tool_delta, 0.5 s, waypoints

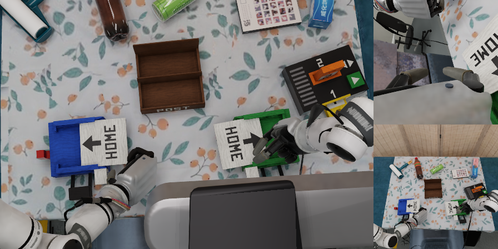R 144 952 115, -80 39 -46, 15 87 47, 23, tips -9 79 127, -7 126 133, -14 92 79, -32 91 75, -51 96 71. L -148 1026 94, -57 76 33, 82 46 35, 24, tips -3 73 134, -2 121 141, 8 87 85, 26 89 81, 44 95 78. Camera 1102, 0 98 19, 100 0 0

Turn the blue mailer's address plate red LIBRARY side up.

R501468515539540537497t500500500i500500500 L497503505506541557497t500500500i500500500r500500500
